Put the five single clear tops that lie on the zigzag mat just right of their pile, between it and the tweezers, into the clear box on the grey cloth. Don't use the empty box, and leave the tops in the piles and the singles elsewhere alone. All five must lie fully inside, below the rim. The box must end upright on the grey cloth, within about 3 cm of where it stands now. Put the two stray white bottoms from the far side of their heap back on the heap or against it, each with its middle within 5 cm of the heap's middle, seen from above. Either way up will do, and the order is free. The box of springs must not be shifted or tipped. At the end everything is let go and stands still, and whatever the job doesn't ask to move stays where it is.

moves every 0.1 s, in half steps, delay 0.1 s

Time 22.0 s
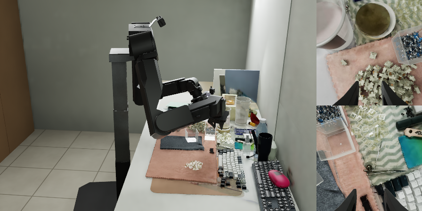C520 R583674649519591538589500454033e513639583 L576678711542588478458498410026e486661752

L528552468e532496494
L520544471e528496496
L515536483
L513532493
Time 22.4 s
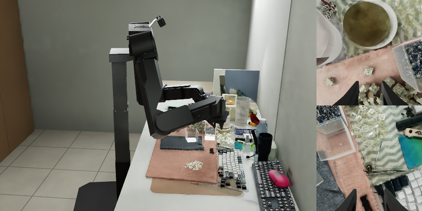C520 R583674649519591538589500454033e513639583 L582689706541589477456497410026e491660752

L506518494
L504504496
L506494494
L506492494
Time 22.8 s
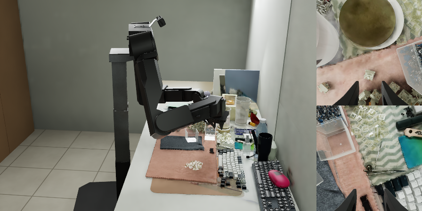C520 R583674649519591538589500454033e513639583 L582692706539589477456496410026e492660752

L506492496
L506492496
L504494496
L502496496
L500496496
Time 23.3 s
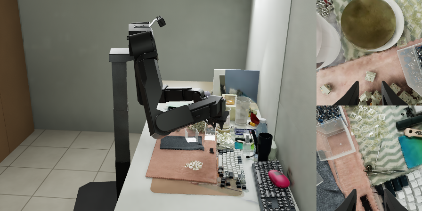C520 R583674649519591538589500454033e513639583 L582692706540589477456497410026e493660752

L500498498
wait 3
L504510496
L511520493
L511528493
L511528493
L504518498
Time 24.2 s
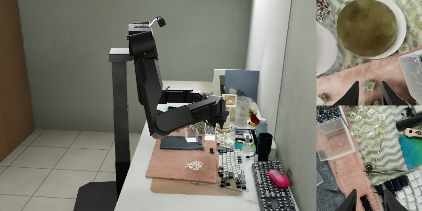C520 R583674649519591538589500454033e513639583 L585696705541588477456497410026e494660751

L500508500
L498502500500500502481
L498500500500500502481
L500500500500500500491
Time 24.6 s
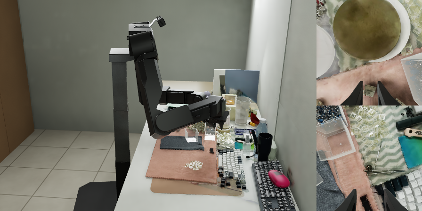C520 R583674649519591538589500454033e513639583 L585697705540589477456497410015e495660751

L500500500500500500495
L498500502500500500495
L498500502500500500495
L494484504
L490468505
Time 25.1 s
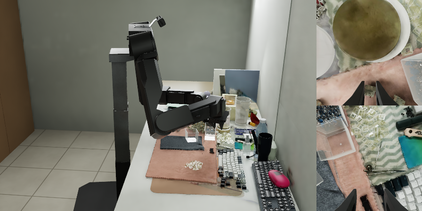C520 R583674649519591538589500454033e513639583 L585697705539589478456497410013e495660751

L487444507
L485430509
L470440504499482492490e462502495
L456454503499464488490e436506473
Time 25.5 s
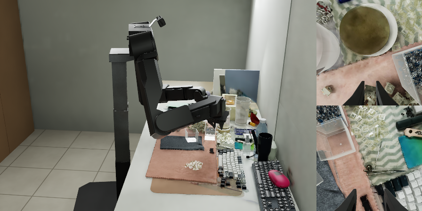C520 R583674649519591538589500454033e513639583 L583686706543588481462498408013e491661748

L435480485499460488490
L432490473495454488490
L450502472493466491490
L463514479494480496490e459496479
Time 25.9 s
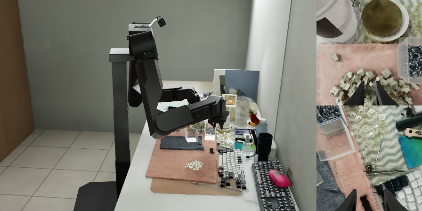C520 R583674649519591538589500454033e513639583 L572685704553585495490500400013e479662741

L482520497500490498490e491498515
L490528503
L493522508
L494512506
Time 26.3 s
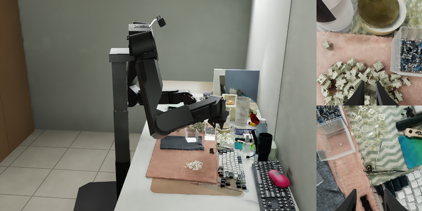C520 R583674649519591538589500454033e513639583 L571688703555584498495501400013e476662739

L496504504
L496502506
L498502506
L498500504
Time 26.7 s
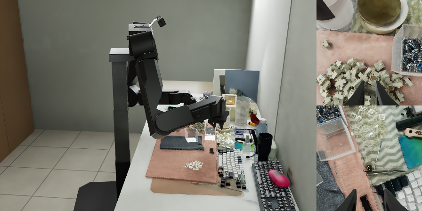C520 R583674649519591538589500454033e513639583 L571688704555584498495501400013e476662739

hold
L500498500500500500514
L500498500498500500513
L498498500500500500512
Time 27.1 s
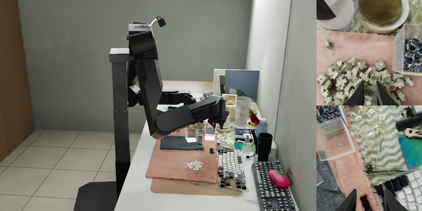C520 R583674649519591538589500454033e513639583 L571688704554584497495500400018e476662740

L500498502
hold
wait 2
L498480504
L498462506
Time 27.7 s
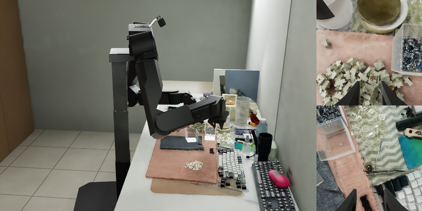C520 R583674649519591538589500454033e513639583 L570688704554584497495500400025e476662740

L528458530496480502500
L556468552494462506500e563500493
L580478564494456506500e585500492
L584484556496462506500
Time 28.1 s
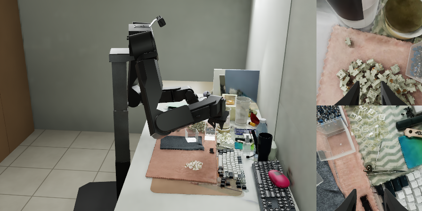C520 R583674649519591538589500454033e513639583 L577683713550587506515499401025e482662739

L555498542495468508500
L537502521496480506500
L520498505498492504500e531496508
L512496503e523496514
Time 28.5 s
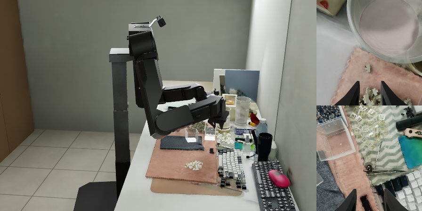C520 R583674649519591538589500454033e513639583 L583684720544589511530497405025e491661737

L510492497
L506496496
L506496494
L506494494
L506494494
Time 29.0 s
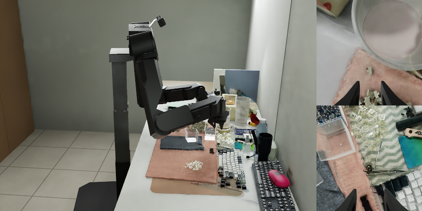C520 R583674649519591538589500454033e513639583 L584684720544589512531498405025e493661739

L504494496
L502496498
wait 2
L502514498
L502532500
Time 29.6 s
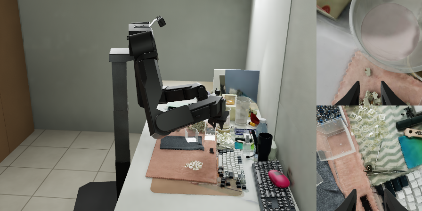C520 R583674649519591538589500454033e513639583 L585683720544589511530497405025e494661739

L502542504
L500544506e504498522
L501542508e510496527
L507536515
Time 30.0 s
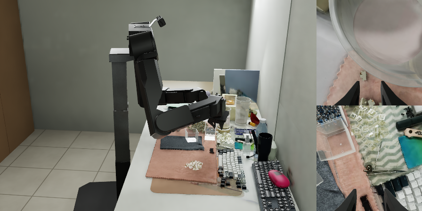C520 R583674649519591538589500454033e513639583 L586692719544589510530496405025e494661740

L507530511
L506528506
L501518508e507496515
L501506508e507496515
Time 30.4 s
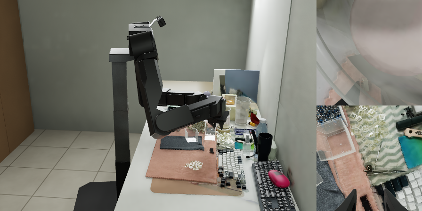C520 R583674649519591538589500454033e513639583 L587697719543590510531496405025e496661742

L505496508504500498483
L504496506502498498483
L500498502500500498491
hold
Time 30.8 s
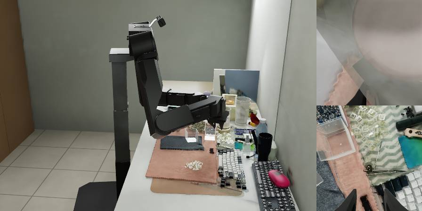C520 R583674649519591538589500454033e513639583 L587697720544589511531497405009e496661743

hold
hold
L494482500
L490464497
L484436495
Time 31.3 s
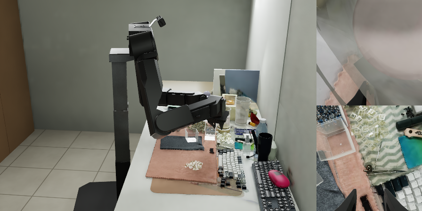C520 R583674649519591538589500454033e513639583 L587694720544589511531497405009e496661744

L477424490e501496518
L448442466503518492500e468500528
L424464446507538484500
L404492437505540488500
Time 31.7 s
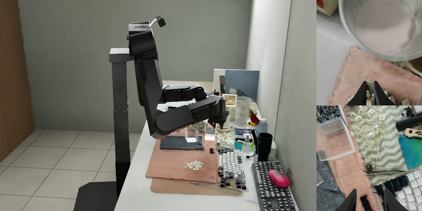C520 R583674649519591538589500454033e513639583 L579683715549587508520498402009e492661747

L410500443503536490500
L445500462503526492500
L464508475502518494500
L481520489500508498500
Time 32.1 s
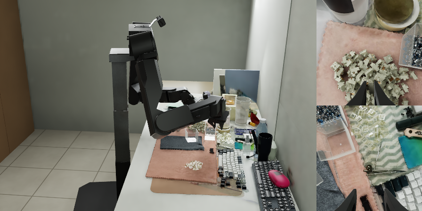C520 R583674649519591538589500454033e513639583 L567685707555583501502500400009e482661751

L482530495
L490522499
L490514501
L492506499
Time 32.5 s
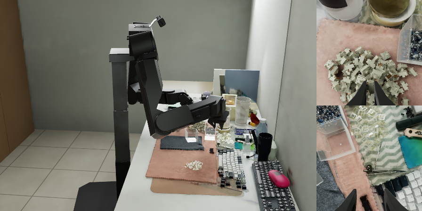C520 R583674649519591538589500454033e513639583 L566687706556583500500500400009e480661752

L492506499
L492506499
L492506499
L494504500
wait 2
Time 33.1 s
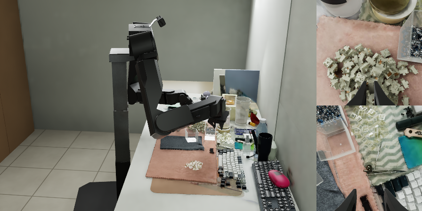C520 R583674649519591538589500454033e513639583 L565688706555584500500500400009e480661752

L500500502500500500517
L498500500500500500517
L500498500502500500512
L500498500
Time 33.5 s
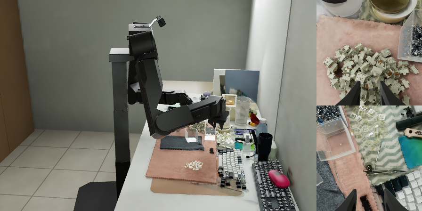C520 R583674649519591538589500454033e513639583 L565688706555584500500500400024e479661752

hold
L502496498
L502496498
L500482500
L498468500
L510446505498508496500
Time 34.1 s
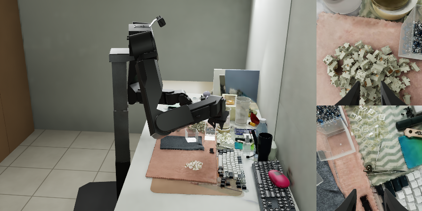C520 R583674649519591538589500454033e513639583 L564688706553585501500501400024e480660753

L521434512496516494500
L542424531499528490500
L557416542499534488500
L560420551501530488500
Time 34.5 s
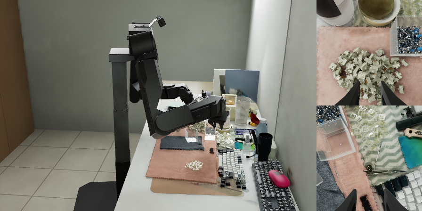C520 R583674649519591538589500454033e513639583 L568678708552584488480499402024e486658762

L553428544501524488500
L536448529501516492500
L524462522500510494500
L515476511498506496500
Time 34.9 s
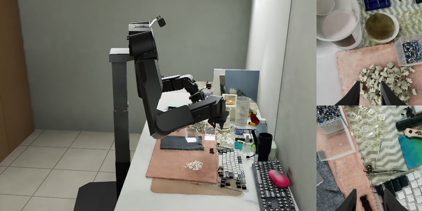C520 R583674649519591538589500454033e513639583 L574670713553583481466500406024e494654773

L511482509
L508484505
L508484505
L508484503
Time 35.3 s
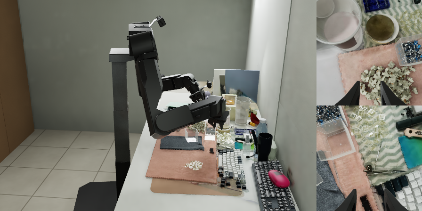C520 R583674649519591538589500454033e513639583 L575669714553583481466500406024e495653775

L508488505
L504494502
L502496502
hold
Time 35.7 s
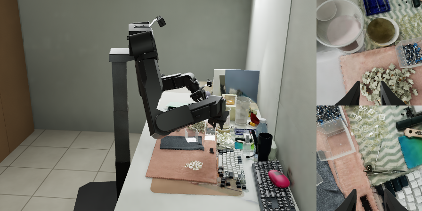C520 R583674649519591538589500454033e514639583 L575668715554582480466500406024e495653775

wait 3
R502510504496484502491
R503520508492466505491
R515534509487462509494
R529534508488466505500e586460502
R526550524494482506500e565480517
